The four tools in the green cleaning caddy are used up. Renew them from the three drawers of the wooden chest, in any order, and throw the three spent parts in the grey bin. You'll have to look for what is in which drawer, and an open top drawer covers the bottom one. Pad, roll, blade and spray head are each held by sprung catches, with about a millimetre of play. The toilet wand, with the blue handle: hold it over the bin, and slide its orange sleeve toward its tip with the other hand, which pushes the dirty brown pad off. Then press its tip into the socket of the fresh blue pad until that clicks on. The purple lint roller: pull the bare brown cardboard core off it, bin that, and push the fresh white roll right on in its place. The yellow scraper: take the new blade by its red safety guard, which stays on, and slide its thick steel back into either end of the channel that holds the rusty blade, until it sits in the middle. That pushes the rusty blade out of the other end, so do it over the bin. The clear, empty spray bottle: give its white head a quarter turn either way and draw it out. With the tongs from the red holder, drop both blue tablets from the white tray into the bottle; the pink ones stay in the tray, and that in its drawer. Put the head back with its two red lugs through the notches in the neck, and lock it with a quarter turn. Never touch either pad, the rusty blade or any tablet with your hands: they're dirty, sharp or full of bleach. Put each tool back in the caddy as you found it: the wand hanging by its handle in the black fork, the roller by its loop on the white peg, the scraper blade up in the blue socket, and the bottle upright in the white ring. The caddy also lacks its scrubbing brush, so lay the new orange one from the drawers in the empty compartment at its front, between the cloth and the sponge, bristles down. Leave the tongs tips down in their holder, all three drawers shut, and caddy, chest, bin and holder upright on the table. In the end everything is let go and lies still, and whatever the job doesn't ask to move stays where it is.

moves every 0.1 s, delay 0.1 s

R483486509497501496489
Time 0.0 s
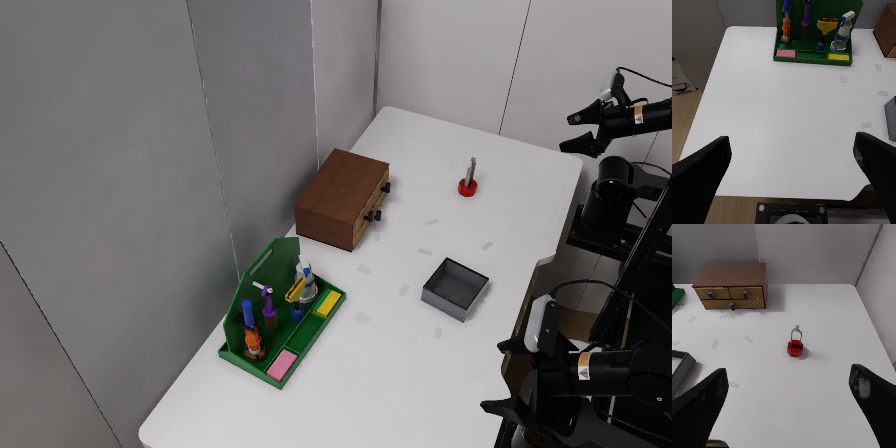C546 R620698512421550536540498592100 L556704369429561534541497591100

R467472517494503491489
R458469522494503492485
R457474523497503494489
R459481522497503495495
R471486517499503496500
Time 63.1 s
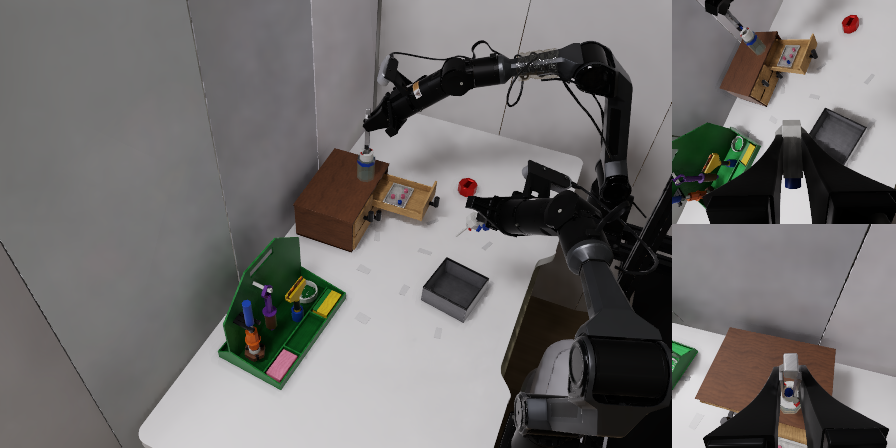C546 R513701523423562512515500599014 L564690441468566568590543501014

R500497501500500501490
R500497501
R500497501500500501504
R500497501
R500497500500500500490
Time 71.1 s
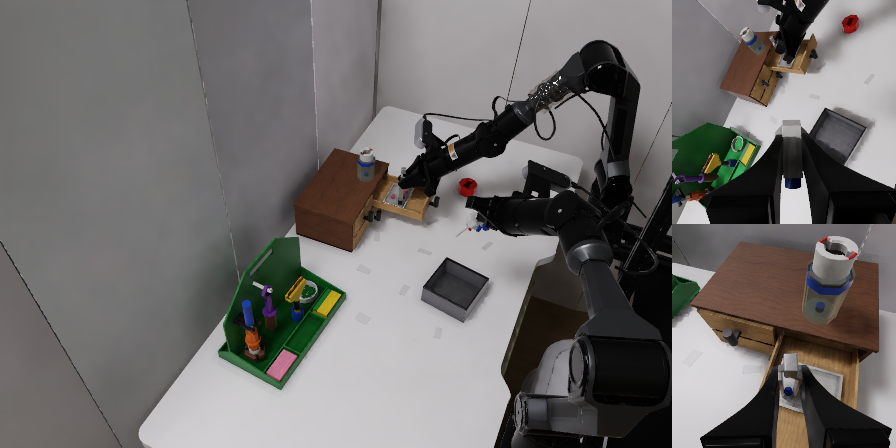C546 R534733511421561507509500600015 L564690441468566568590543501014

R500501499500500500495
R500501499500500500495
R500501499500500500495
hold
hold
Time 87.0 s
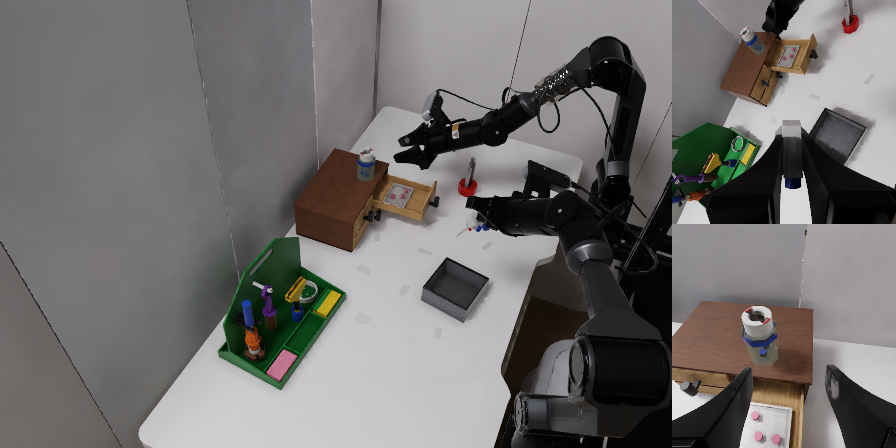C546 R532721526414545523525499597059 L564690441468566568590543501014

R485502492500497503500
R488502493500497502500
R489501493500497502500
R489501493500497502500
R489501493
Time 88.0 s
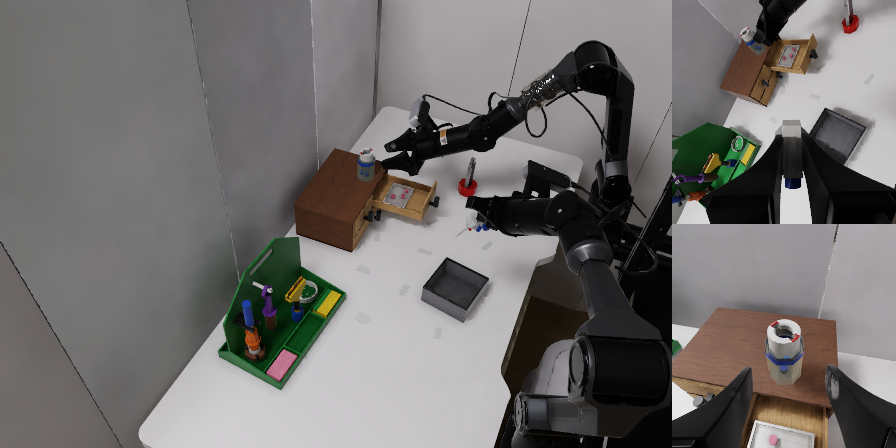C546 R525722522411542518520499598059 L564690441468566568590543501014

R498501499
R498502499
R498501500
hold
hold
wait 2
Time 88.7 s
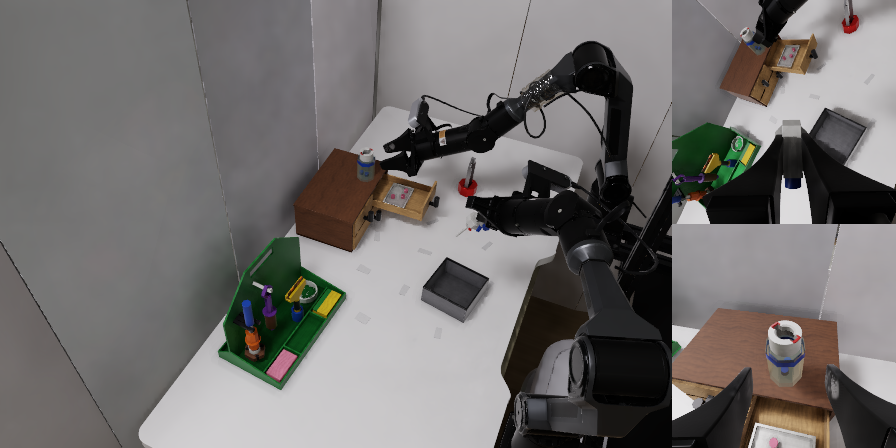C546 R524722522411542518520499598059 L564690441468566568590543501014

hold
R491504501
R484507502
R481508503
R485507502
R488506502
R490505501
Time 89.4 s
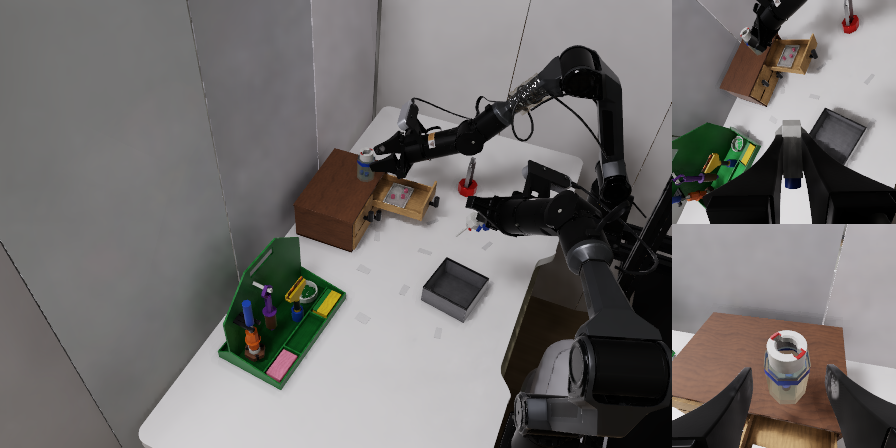C546 R518724523411541518520499598059 L564690441468566568590543501014

R491505501
R492505501
R493506501
R494506501
R495506501
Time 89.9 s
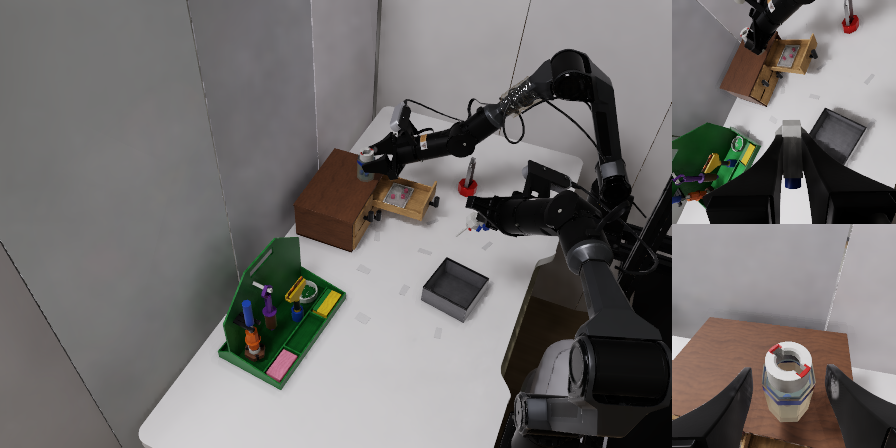C546 R514726524410540518520499598059 L564690441468566568590543501014

R497505500
R500504500
R501504500
R501504500
R502503500
R502504500
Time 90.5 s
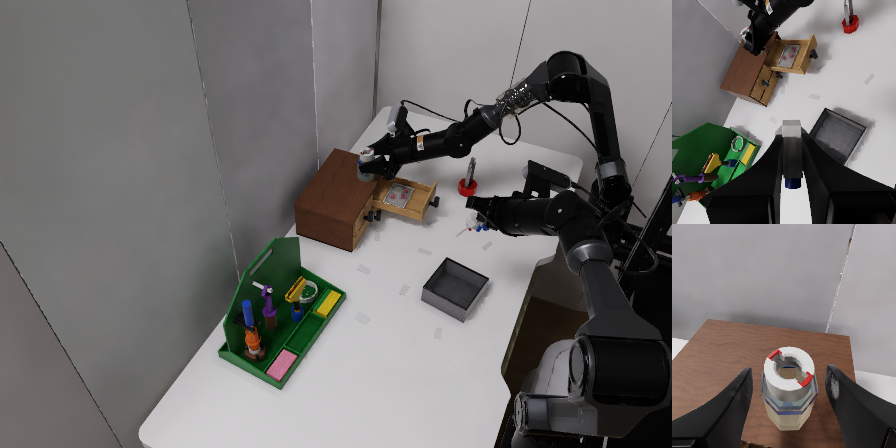C546 R512726524410540518520499598059 L564690441468566568590543501014

R502503500
hold
hold
hold
hold
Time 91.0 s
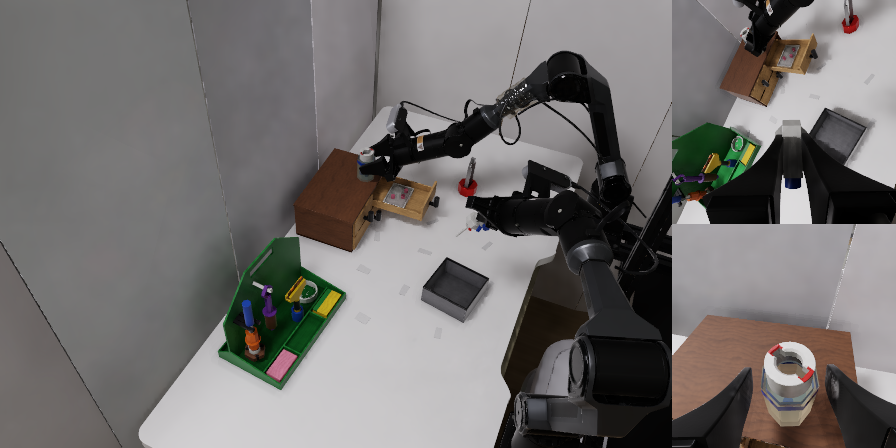C546 R513727524411542518520499598059 L564690441468566568590543501014

hold
R500500500500500501480
R500500500500500501480
R500499500500500501491
hold
hold
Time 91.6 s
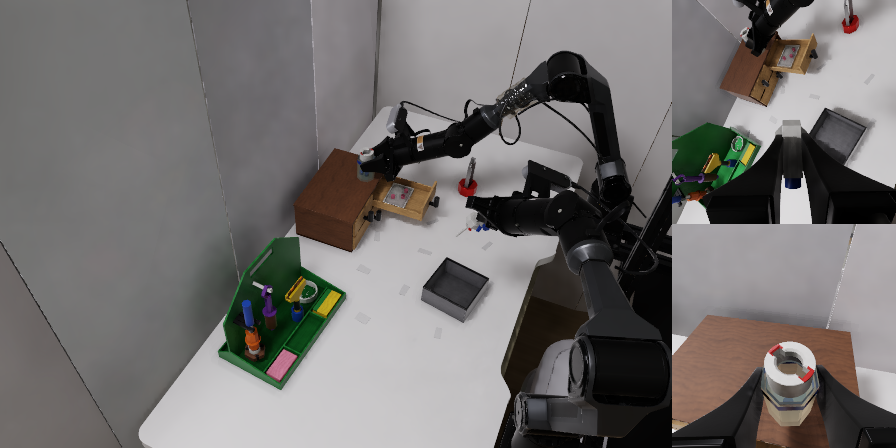C546 R513727524411542518520499598040 L564690441468566568590543501014

hold
R500500500501500500489
R500500500500499500489
R500500500500499500490
R500500500500500500490
R500500500500500500490
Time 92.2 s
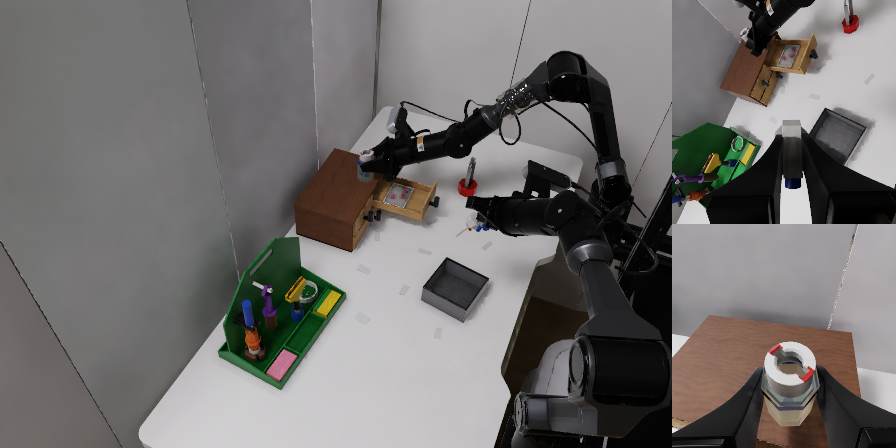C546 R513727523411541517519499598040 L564690441468566568590543501014

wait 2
R504488494501499500490
R507476488503497501490
R509479475506492501490
R508484463509488503490
R507491462510487503490
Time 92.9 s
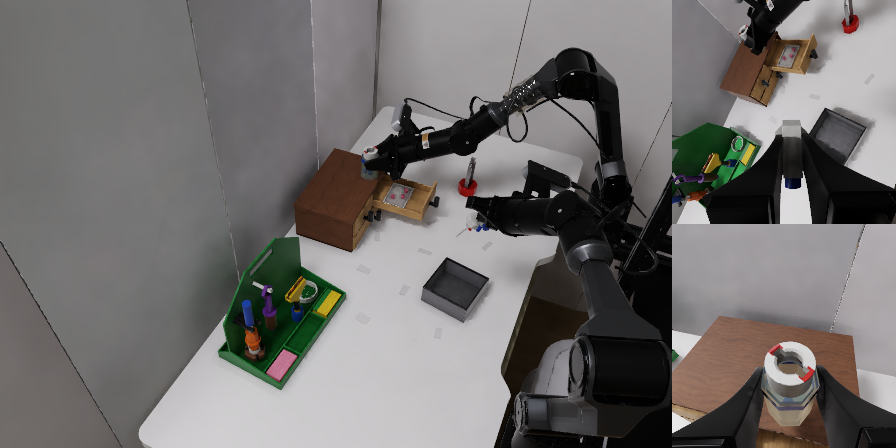C546 R515724519410541515515497599040 L564690441468566568590543501014

R507492460511486504490
R508490458511485506490
R507488461510485506490
R509488459510485507490
R511488458510484507490
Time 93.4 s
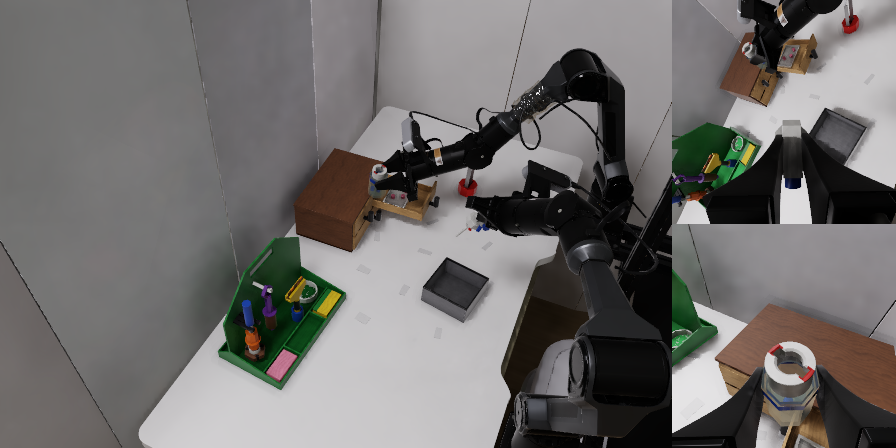C546 R519725504408538502496485599040 L564690441468566568590543501014

R512488459509485507490
R514489458508484507490
R515489458508484508490
R516489458508484508490
R518489458507484508490
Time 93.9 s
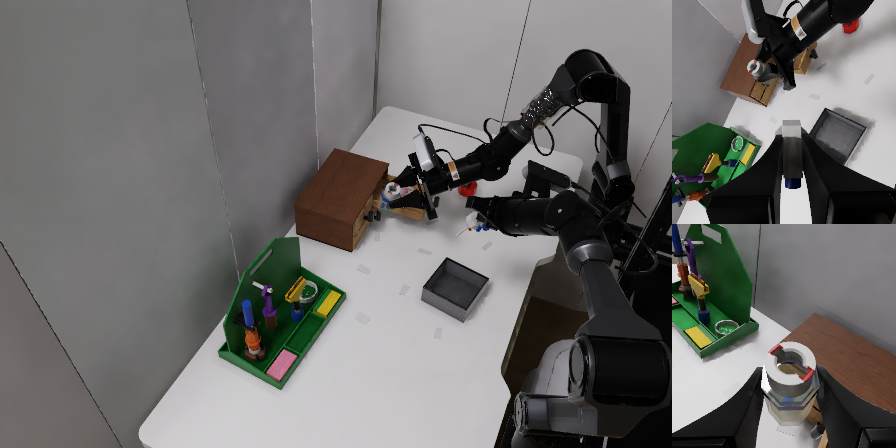C546 R525724487407533486477475594040 L564690441468566568590543501014

R520488459507484508490
R522489459506484508490
R524489459505484508490
R525489460505484508490
R526489460505483509490
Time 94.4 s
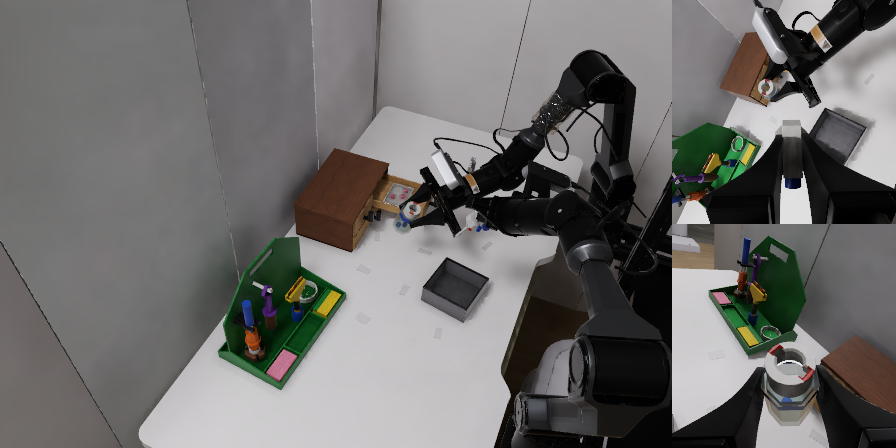C546 R534723471409529469460467585040 L564690441468566568590543501014

R518490472503488507490
R520490473502488507490
R524489471502487507490
R527490468502486507490
R522490473502488507490
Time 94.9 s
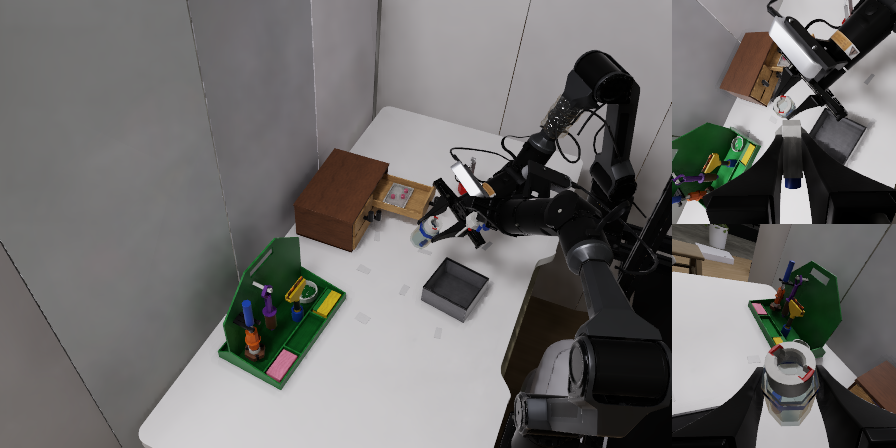C546 R544722460415525454448461576040 L564690441468566568590543501014

R514491475501490506490
R507491476501492506490
R504492477501493505490
R502494479501494504490
R499494484500496504490
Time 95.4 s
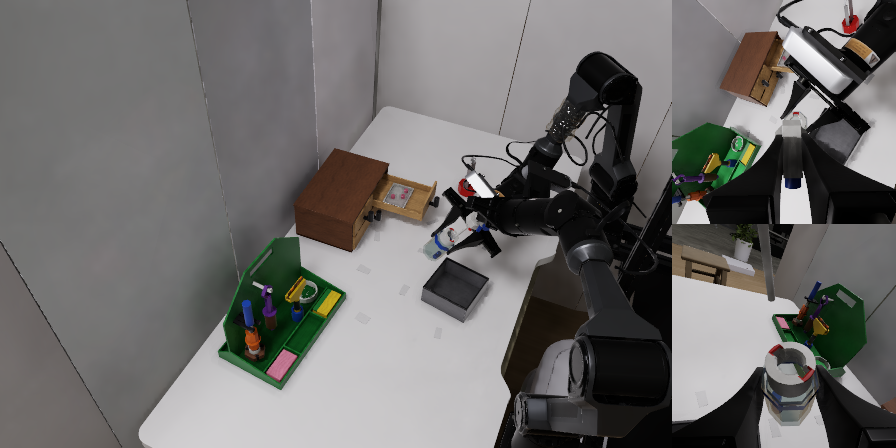C546 R549721450420522444441458569040 L564690441468566568590543501014

R496490484500497503490
R492485483500498503490
R493487487
R495491494
R496493498
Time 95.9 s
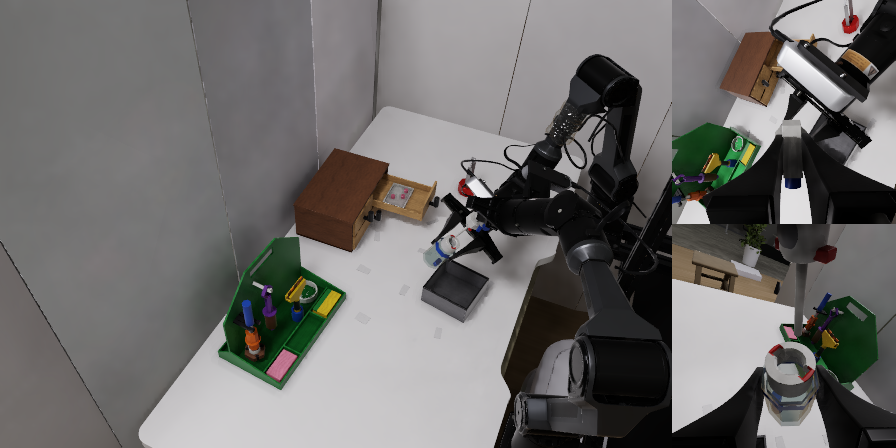C546 R549719444422521441439456566040 L564690441468566568590543501014

R497493499
R497492499
R497492498
R497494499
R498496499
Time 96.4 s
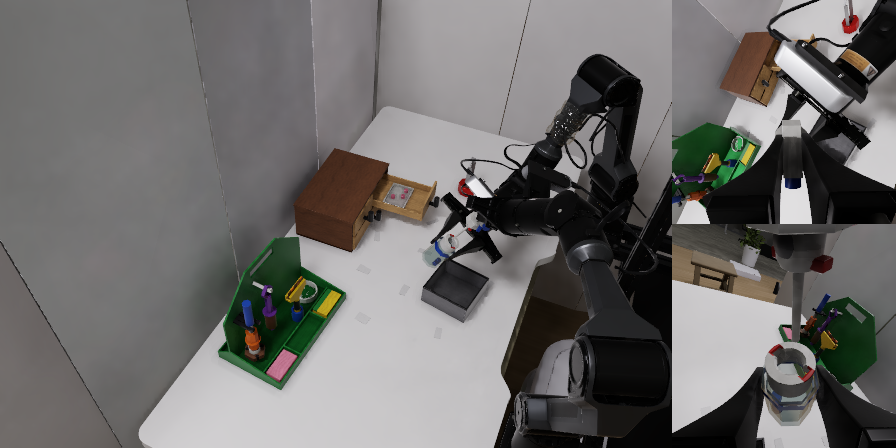C546 R548718444422520441439456566040 L564690441468566568590543501014

hold
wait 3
L498504501
L496509501
L494514502500499499490
L492518503
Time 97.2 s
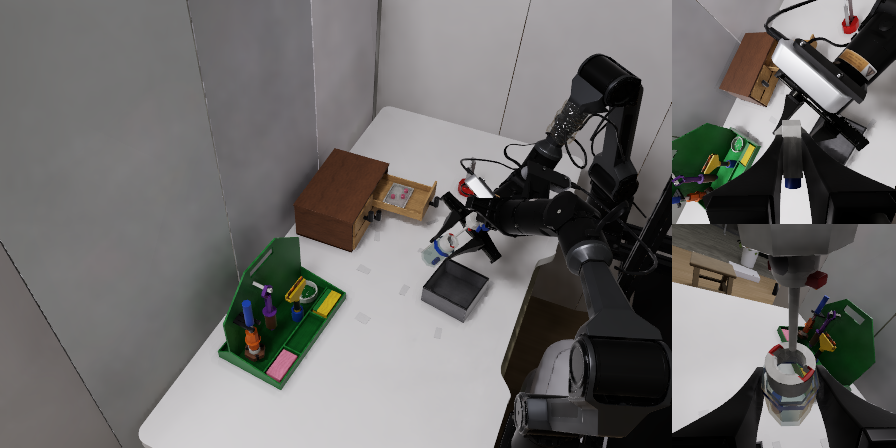C546 R548718444421520441440456566040 L564691442468566568590543501014

L492518503
L493517504
L494515503
L496511502
L496510502
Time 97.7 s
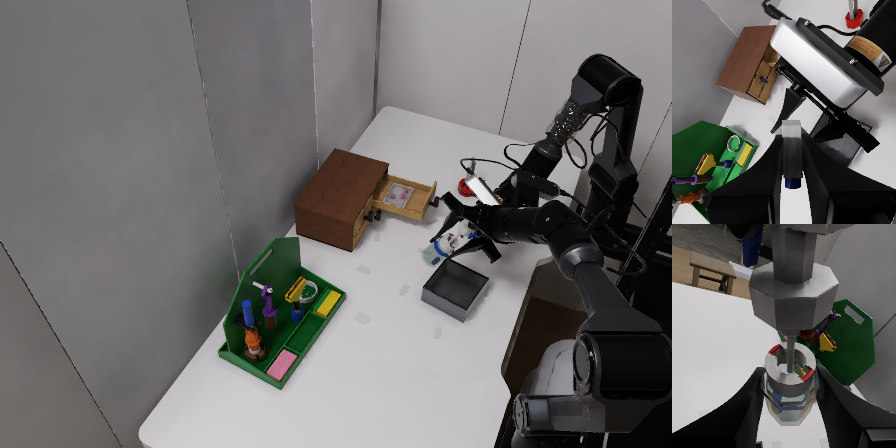C546 R548718444421520441440456566040 L561696442468566568591542502014

L496511502
L495512502
L495513502
L496511501
L498508501
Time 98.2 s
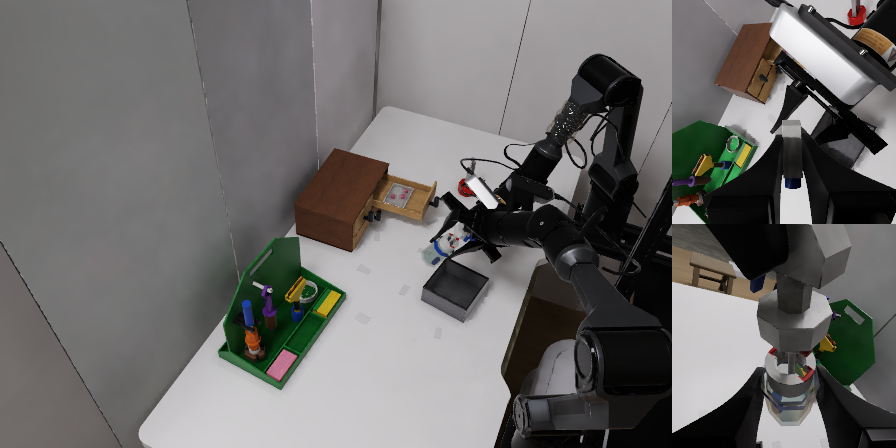C546 R548718444421520441440456566040 L560699443468566568591542502014

L499506500
L499505500
L499505500
L499505500
L499504500
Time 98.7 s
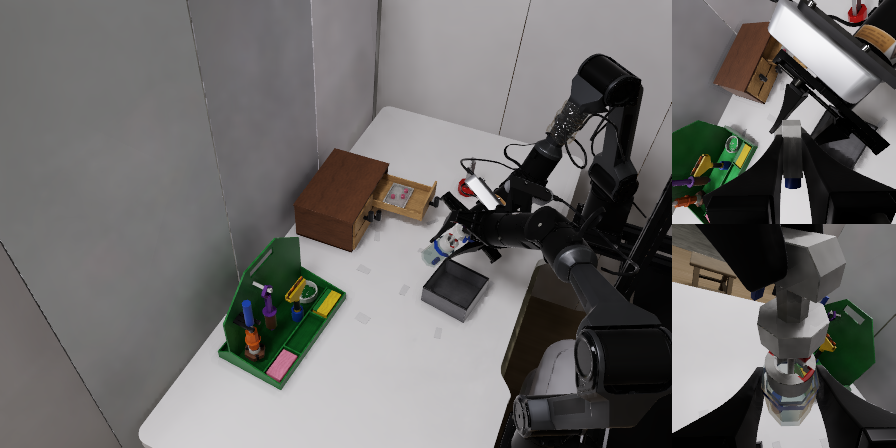C546 R548718444421520441440456566040 L559700443468566568590543502014

L499502500
hold
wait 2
L499502500
L498504501
L497506501
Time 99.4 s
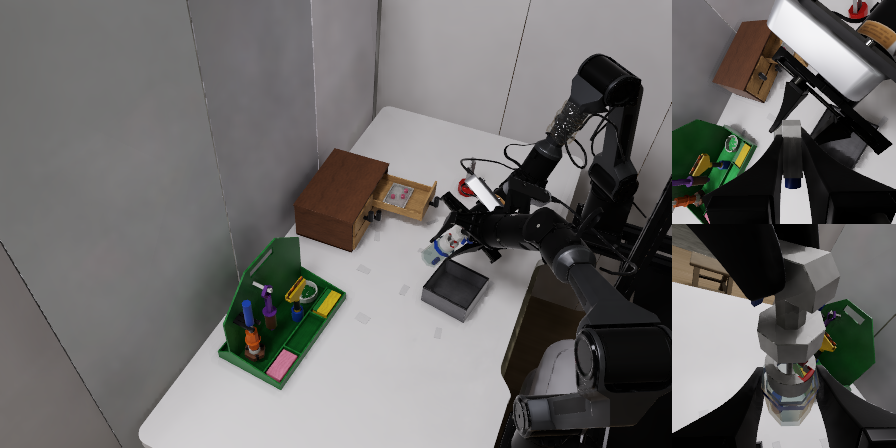C546 R548718444421520441440456566040 L559701443468566568591542502014

L496507501
L496507501
L496507502
L497506502
L496506501
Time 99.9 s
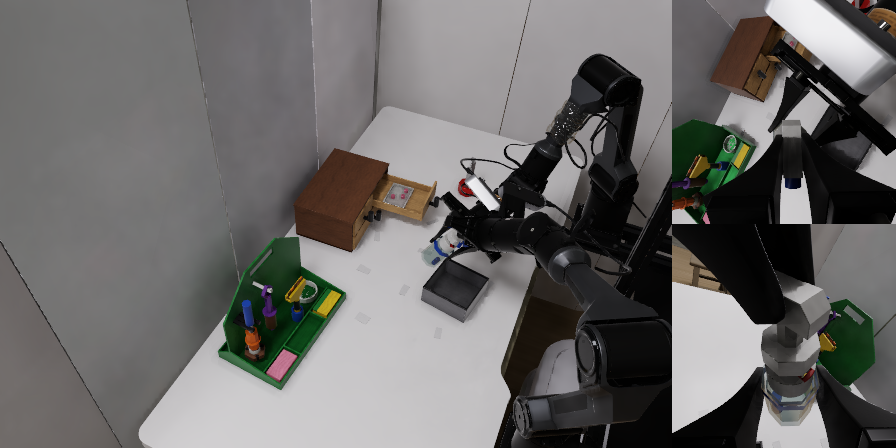C546 R548718444421520442440456566040 L557704444468566568590543501014

L496507501
L496507501
L497506500
R501498498 L498505499
R501498498 L498504498
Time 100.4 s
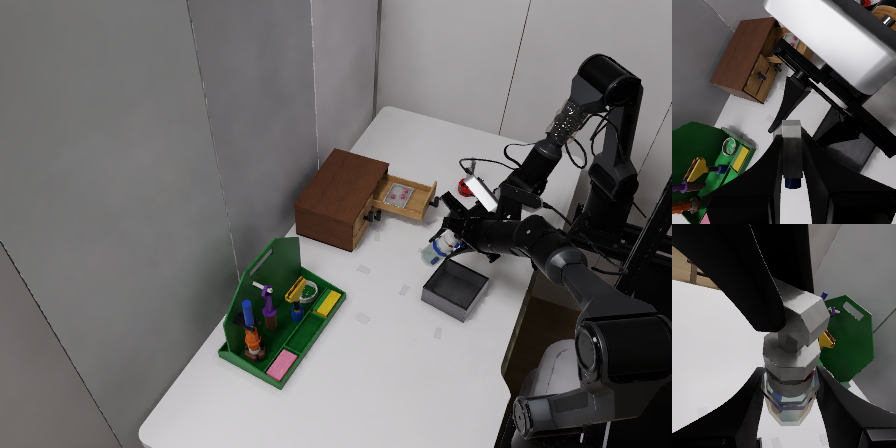C546 R547718445421521443440456567040 L557705445468565569591542502014

R501498498 L498504498
R501498498 L498504498
R501498498 L498504498
R501498499 L499503498
L499502499
L499502499
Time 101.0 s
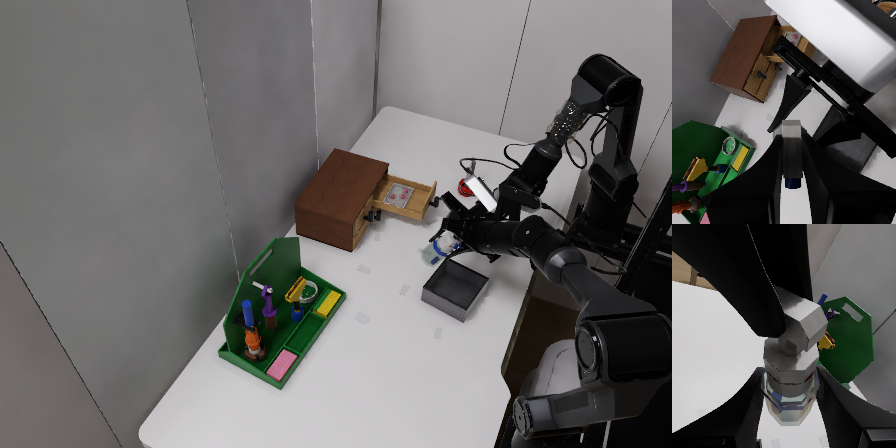C546 R547718445421520442440456567040 L556705445468565569591542502014

L499502499
L499502499
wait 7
L500500499
hold
R500499499501498500490 L500500499496507502490
R500500499502496499490 L500499499493513503490
R500500499503494499490 L499498499491518504490
R500498499504493499490 L499497500491519504490
R500498499504493499490 L498496501491520505490
R500498499504493498490 L499496501490520505490
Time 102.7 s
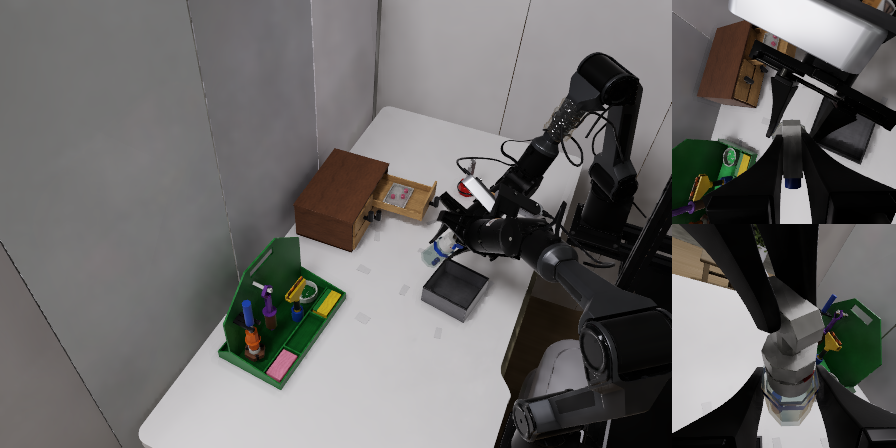C546 R548719444425523438435455561040 L557706444479571567587545480014

R500498499504493499490 L498496501490520505490
R500498500504493499490 L498496501491520505490
R499497501505493499490 L498496501491520505490
R498496501505493499490 L497495501492520505490
R498496501505494499490 L497495502492520506490
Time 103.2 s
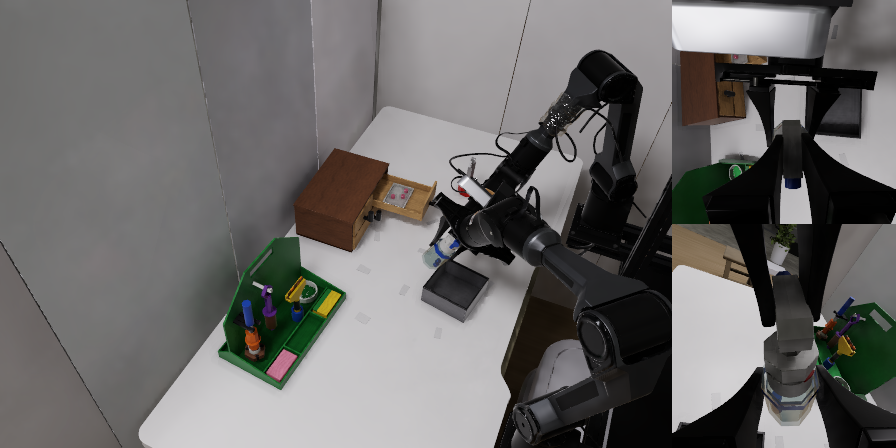C546 R549720444434529431427454551040 L557707444493580560574544450014

R498496502504494500490 L497495502492520506490
R498496502504494500490 L497495502492520506490
R497496502504494500490 L496494503492520506490
R497496502504494500490 L496495503492520506490
R497497502504495500490 L496495503492520506490
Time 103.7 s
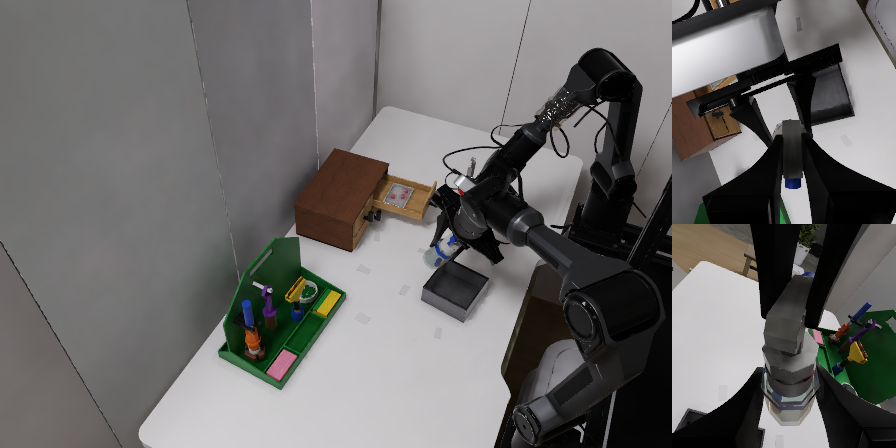C546 R549719443442533426421454540040 L557706444504587548554539425014

R497497502504495499490 L496495503492520506490
R496497502504495499490 L495495503493520506490
R495496502502497500490 L495495503496513505490
R495497502 L494496503499507504490
R495497501 L494496503501502504490
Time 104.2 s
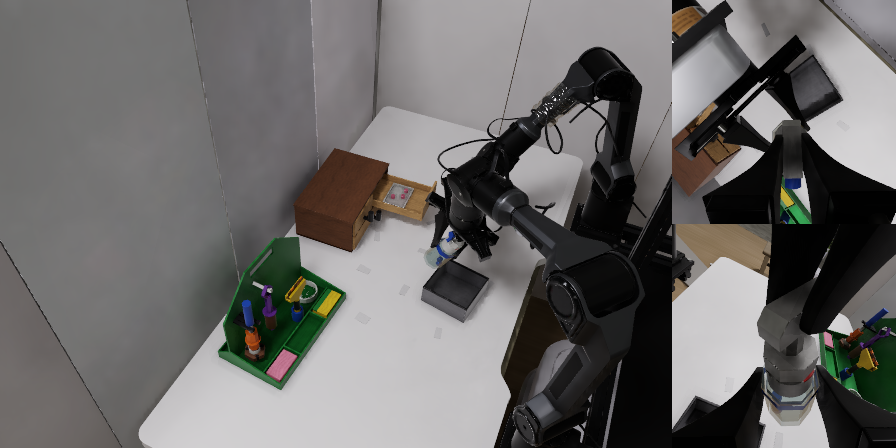C546 R550719443450538422417453531040 L558706444512592536532531411014

R494497502 L494496503501501504490
R494497502 L494496503502501504490
R495497502 L494496503502501503490
R496497502 L495497503502500503490
R497498501 L496497503
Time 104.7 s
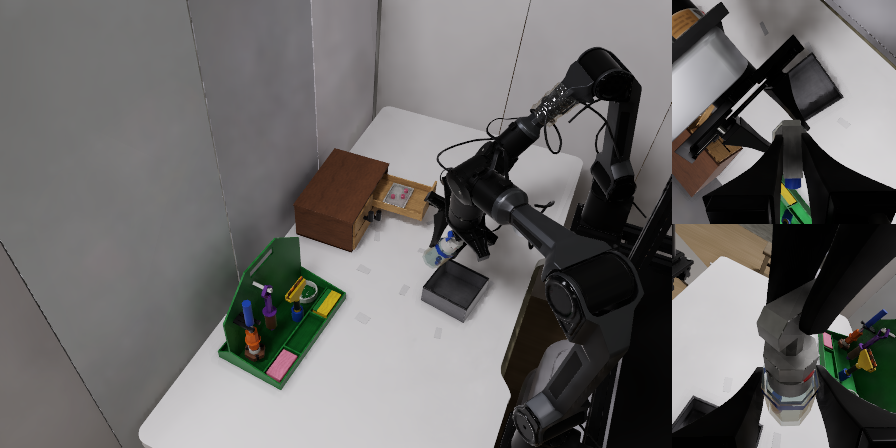C546 R550719443450538422417453530040 L557706444511593536530532410014

R498499501 L497498503
L498498502
L498498502
L498498502
R500500500501500500514 L499498502
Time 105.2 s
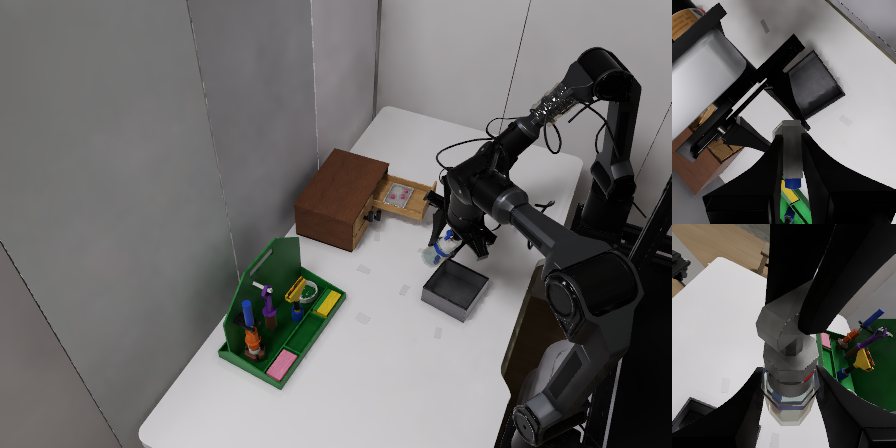C546 R549719444449537423418453531040 L557706444510593536529532410014

R500500500501500500510 L499498502
R500501501501500499505 L500498502
R500509503502502498500 L504495503
R500511504503502497500 L506495503
R500510504503502497500 L506495502
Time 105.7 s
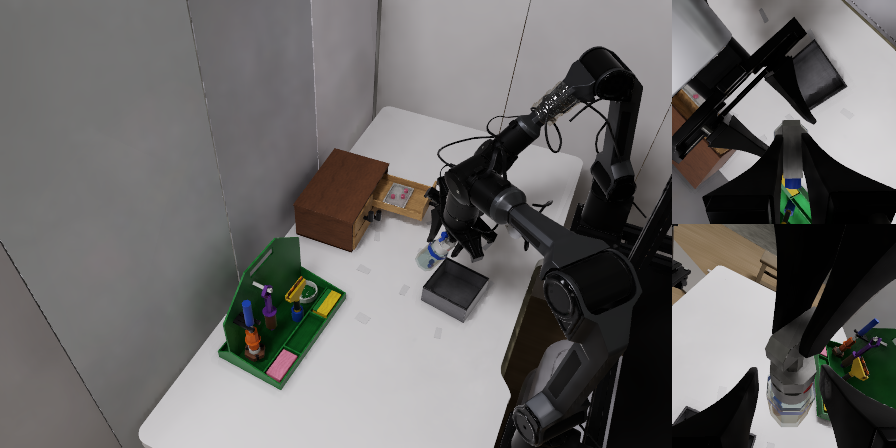C546 R549716443449534421419451531050 L554707444507593535529532410014

R500510503502502497512 L504496501
R501508502502501498512 L503496501
R501506501501500498506 L502497500
R501504501 L501498500
R501503500
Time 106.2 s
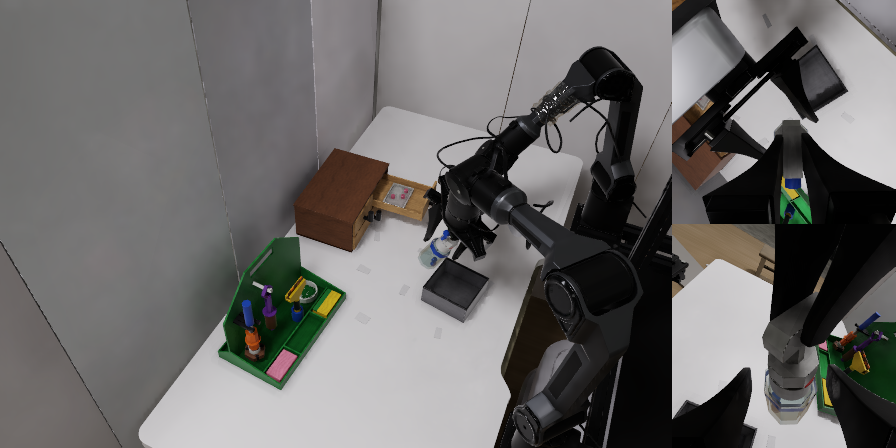C546 R549717443448537423418451531061 L555706445508593537530533411014

R500502500
R500502500
hold
R506495513
R512489525500502501500
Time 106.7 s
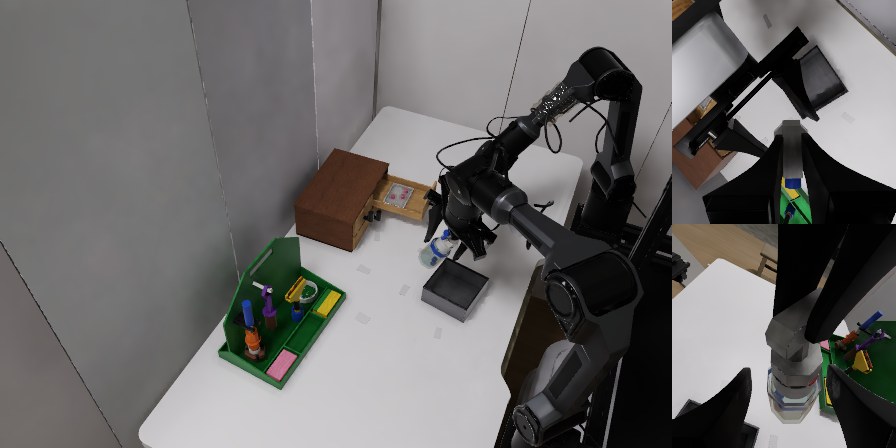C546 R549718444449537423418452531061 L555706445508593537530533411014

R517483534
R514482524
R498483523499507504500
R484484525500513505500
R480485524500514505500
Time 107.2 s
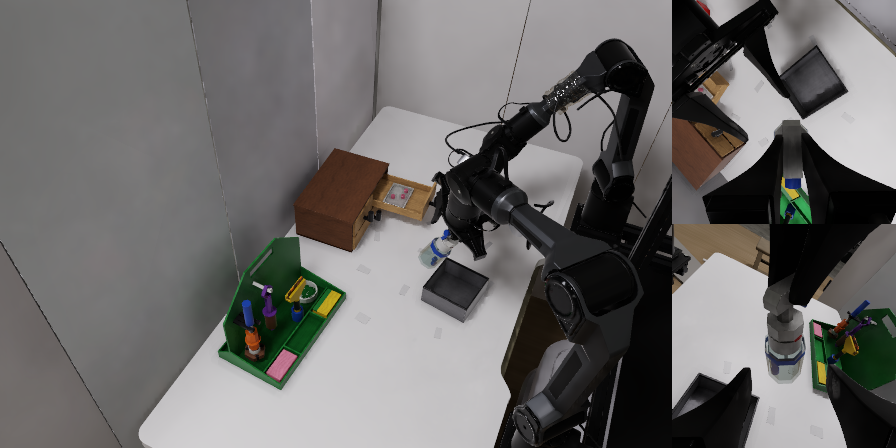C546 R552715454445538426419452535061 L555706445508593537530533411014

R474487529500518504500 L495502501499496499490
R470488532501520504500 L490503503499491499490
R475489527501517503500 L489503503499490499490
R474490531501518502495 L482505505499485499490
R472490535501520502495 L475507506499481500490
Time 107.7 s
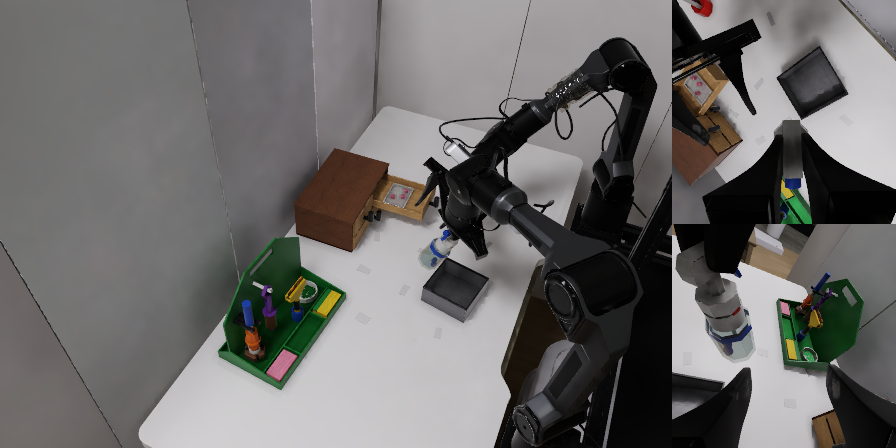C546 R544714464430539441430451551060 L555706445507593537537532413014

R478489528501516502500 L478506506499485500490
R480493531500518500500 L476506506499483500490
R481495535500520497500 L473506506499480500490
R482498539499523495495 L469507507500476499490
R484501541498523493495 L467508507500475499490
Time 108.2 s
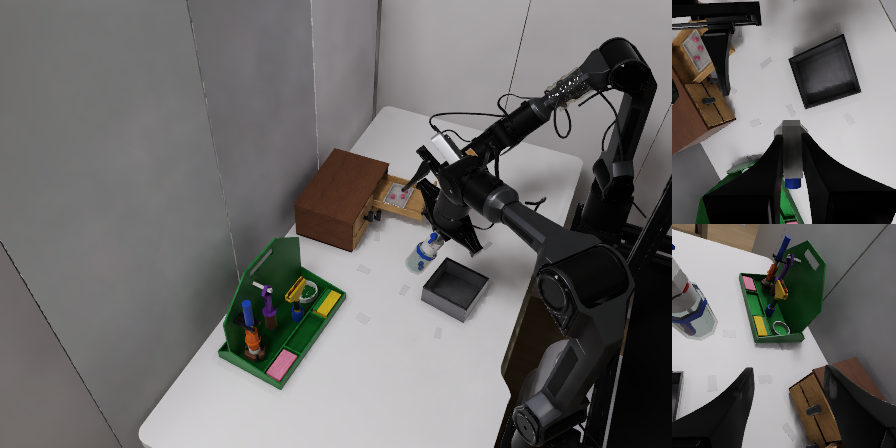C546 R536715476419543460442453567056 L547708447500593536557530423014

R489503539497523492495 L467508507501475500490
R492504537496522491500 L467508506501475500490
R497507535495522489500 L467507506502475500490
R499507533494522489500 L466506505503475500490
R503508532494522488495 L466506505503475500490
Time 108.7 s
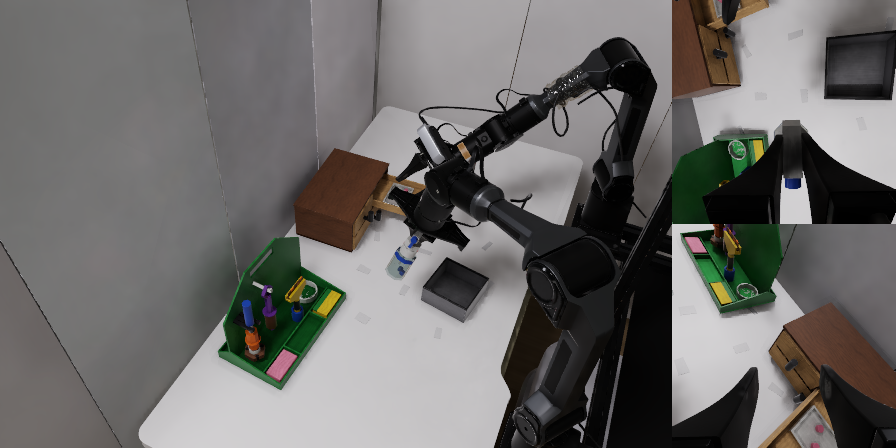C546 R534721491418556484458463583050 L537712448490593535580529447014

R505508531494522489495 L466506505503475500490
R507508530493522489495 L466506505504476500490
R508507528493522489500 L466506504504476500490
R511507527493523489500 L466506504505476500490
R513507526494523489500 L466506504506475500490
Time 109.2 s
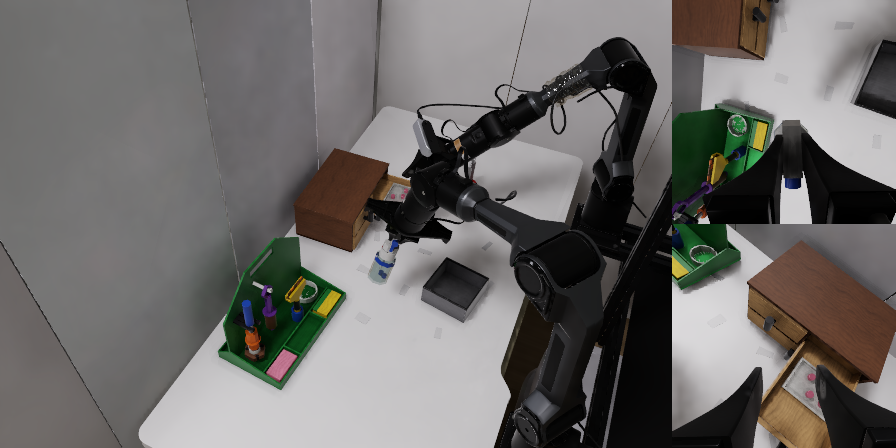C546 R538726502428570503480475595043 L526715450481592534593528478014

R515508523494522489495 L466505503506476500490
R517508521494521489495 L466505503506476500490
R520509515493520488500 L466505503507476500490
R522510510491520487500 L466505503507476500490
R524510503489518486495 L466505502508477501490
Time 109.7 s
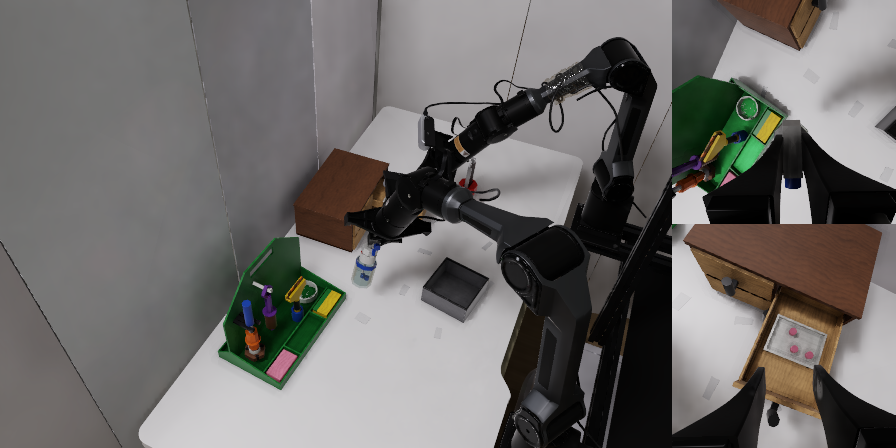C546 R546731510445582516505484599038 L516718451472590533596526512014

R526510497487516485495 L466504502508477501490
R524518489486512485500 L467504502509477501490
R523525485486509486500 L467504502509477500490
R514519489490505491500 L475502501507484501490
R497521498495503497500 L475502501507485501490
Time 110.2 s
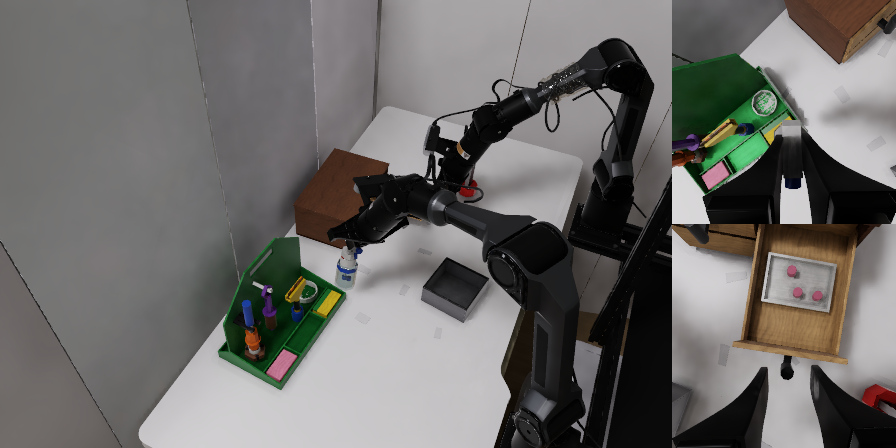C546 R557739507466594510523498597034 L505720451463588531588521543014

R484526507499502501500 L473503501508484501490
R483520507 L477502501506487501490
R472506512501501506500 L477502501507487501490
R462496517502501509500 L476502501507486502490
R460492518502501509500 L477501501507486502490
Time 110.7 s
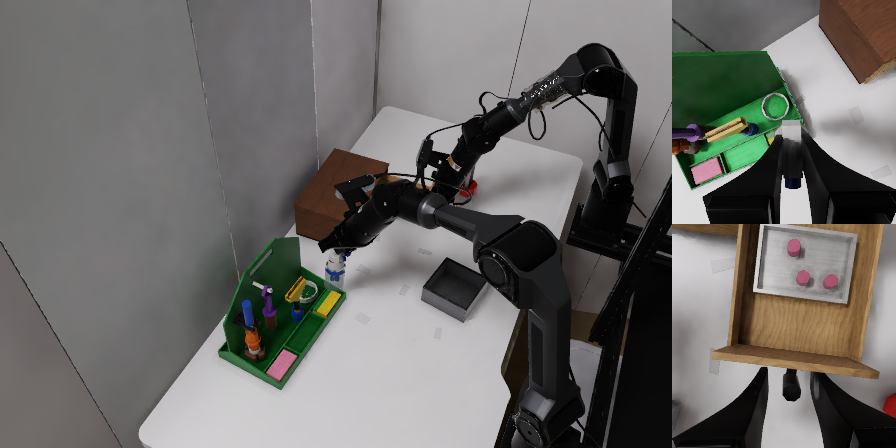C546 R554748508469595508526500597034 L499722451459586531578516561014

R457492519502501510500 L476502501508485501490
R456492519503501509500 L475502500509485501490
R458491518503500509500 L476501501508487501490
R462491517502500508500 L476503501509487502490
R467491515502500507500 L477504501509487502490
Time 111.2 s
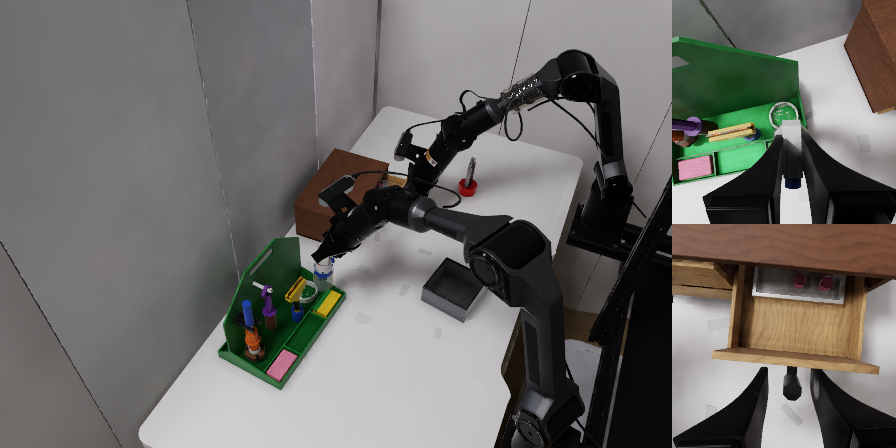C546 R539748514463592511529500596034 L492724451454583530564508576014

R471492513502500506500 L478504500509488502490
R479492509501500505500 L483503499506491502490
R483492508501499504500 L487506499505495503490
R486492507501499503500 L490508499504497504490
R487492506501499503500 L492511499504499504490
